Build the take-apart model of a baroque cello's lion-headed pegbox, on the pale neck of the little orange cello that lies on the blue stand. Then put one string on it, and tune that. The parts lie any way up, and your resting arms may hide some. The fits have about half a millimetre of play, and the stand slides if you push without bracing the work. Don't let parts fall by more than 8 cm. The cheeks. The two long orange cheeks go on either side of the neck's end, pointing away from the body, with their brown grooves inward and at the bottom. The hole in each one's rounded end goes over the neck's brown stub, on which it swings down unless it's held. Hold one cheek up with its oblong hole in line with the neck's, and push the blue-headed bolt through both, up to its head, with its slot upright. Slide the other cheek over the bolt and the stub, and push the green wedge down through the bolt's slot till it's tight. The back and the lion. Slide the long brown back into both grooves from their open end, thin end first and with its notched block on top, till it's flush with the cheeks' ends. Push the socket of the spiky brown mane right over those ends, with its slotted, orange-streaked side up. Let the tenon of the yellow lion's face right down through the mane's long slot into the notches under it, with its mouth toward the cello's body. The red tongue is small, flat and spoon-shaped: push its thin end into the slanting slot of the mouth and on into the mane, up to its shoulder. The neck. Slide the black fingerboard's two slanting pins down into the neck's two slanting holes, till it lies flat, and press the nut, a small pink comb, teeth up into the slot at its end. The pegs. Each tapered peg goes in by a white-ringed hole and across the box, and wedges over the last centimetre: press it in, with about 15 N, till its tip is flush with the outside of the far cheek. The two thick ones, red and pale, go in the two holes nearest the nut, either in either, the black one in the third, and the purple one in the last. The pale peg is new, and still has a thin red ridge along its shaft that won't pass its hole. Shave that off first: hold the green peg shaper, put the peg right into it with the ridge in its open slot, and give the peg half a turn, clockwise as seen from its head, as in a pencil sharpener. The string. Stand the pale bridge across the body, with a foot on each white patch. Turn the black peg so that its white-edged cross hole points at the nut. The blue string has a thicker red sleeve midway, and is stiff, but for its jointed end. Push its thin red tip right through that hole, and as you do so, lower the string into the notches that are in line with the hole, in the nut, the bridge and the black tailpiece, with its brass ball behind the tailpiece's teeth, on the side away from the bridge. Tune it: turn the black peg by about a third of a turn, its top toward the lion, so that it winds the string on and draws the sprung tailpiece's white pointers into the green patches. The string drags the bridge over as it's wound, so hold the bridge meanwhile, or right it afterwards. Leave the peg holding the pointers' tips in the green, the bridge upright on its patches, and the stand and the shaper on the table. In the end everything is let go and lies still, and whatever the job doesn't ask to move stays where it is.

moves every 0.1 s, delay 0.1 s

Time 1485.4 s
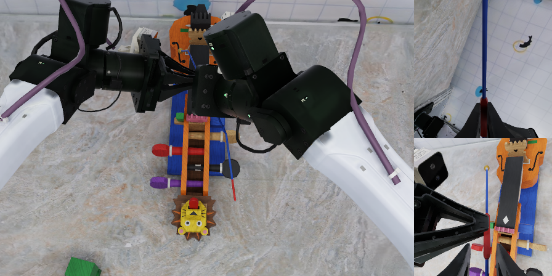C562 R501641347463572559592535515022 L500645353593533514525411539005

R500502502
hold
hold
hold
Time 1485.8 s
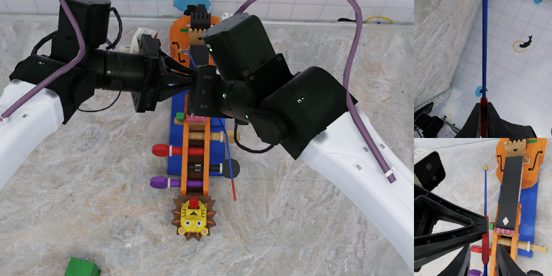C562 R501642347463571559592535515022 L500645353593533514525411539005

R501500499500500499478
R501500499500500499478
R500500499499500499492
hold
